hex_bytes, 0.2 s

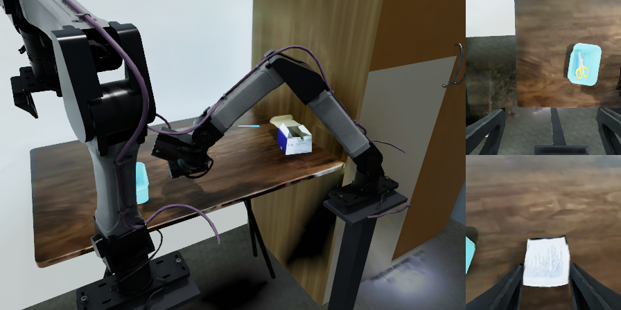R -148 489 826, -30 59 75, 92 -2 39, 44. L -356 241 641, -21 90 39, 88 0 48, 89. Camera 549, 0 48 88, 100 0 0

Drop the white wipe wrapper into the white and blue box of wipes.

8037FD7FB80080080091A80080080080080080000D
